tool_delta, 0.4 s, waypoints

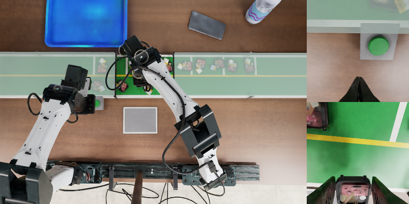R -1 916 195, 1 100 -2, 100 -1 8, 37. L -228 907 93, 0 100 -2, 100 0 -1, 0. Camera 998, 2 99 12, 100 -2 0

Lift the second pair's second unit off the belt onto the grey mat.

R409459501501504428489 L500500501500500499500
